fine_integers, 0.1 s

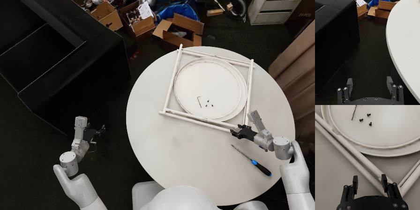R 378 -400 86, 59 32 -74, 42 -91 -7, 48. L 457 326 136, 77 -23 -59, -26 -97 4, 71. Camera 128 49 1113, 39 -4 -92, -11 -99 0
37816,-40038,8625,-26907,-5555,-10115,4802,45745,32638,13590,26595,-3264,13326,7060

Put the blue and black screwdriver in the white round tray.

35002,-41637,8573,-26932,-6034,-9651,4830,45745,32638,13590,26595,-3264,13326,7060
